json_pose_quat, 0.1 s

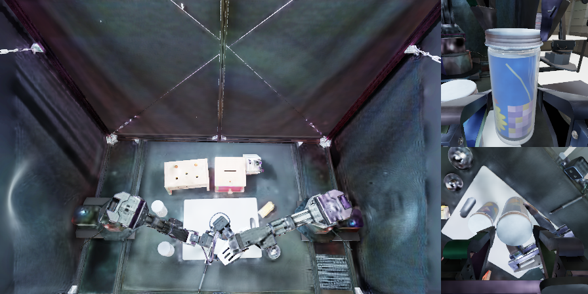R -147 -65 209, -1 -2 -100, -66 75 -1, 52. L -148 -64 134, -26 -96 -4, -97 26 1, 48. Camera -229 18 1237, 45 -2 -89, 1 -100 2
{"right": {"position": [-0.147, -0.065, 0.209], "rotation": [0.007, 0.355, -0.935, 0.006], "gripper": 0.052}, "left": {"position": [-0.148, -0.064, 0.134], "rotation": [0.553, 0.442, -0.570, 0.417], "gripper": 0.048}}

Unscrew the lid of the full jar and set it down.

{"right": {"position": [-0.148, -0.064, 0.214], "rotation": [0.005, 0.359, -0.933, -0.001], "gripper": 0.011}, "left": {"position": [-0.149, -0.063, 0.130], "rotation": [0.551, 0.444, -0.574, 0.413], "gripper": 0.005}}
